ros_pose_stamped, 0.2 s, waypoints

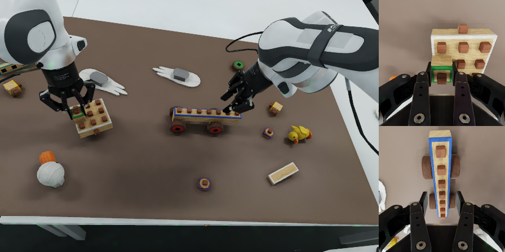R 468 -210 123, -4 43 -90, -100 -2 4, 47. L 411 223 94, -22 -13 -97, 43 -90 2, 32. Camera 8 11 714, 52 -15 -84, -2 -99 16
right_pose: {position: {x: 0.4678, y: -0.2099, z: 0.1233}, orientation: {x: -0.693, y: 0.686, z: 0.170, w: 0.142}}
right_gripper: {position: 0.0472}
left_pose: {position: {x: 0.4115, y: 0.2230, z: 0.0938}, orientation: {x: 0.967, y: 0.219, z: -0.121, w: 0.038}}
left_gripper: {position: 0.0319}

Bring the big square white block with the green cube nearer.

right_pose: {position: {x: 0.4673, y: -0.2091, z: 0.1242}, orientation: {x: -0.694, y: 0.685, z: 0.168, w: 0.145}}
left_pose: {position: {x: 0.4209, y: 0.1829, z: 0.0938}, orientation: {x: 0.969, y: 0.210, z: -0.128, w: 0.029}}
left_gripper: {position: 0.0000}
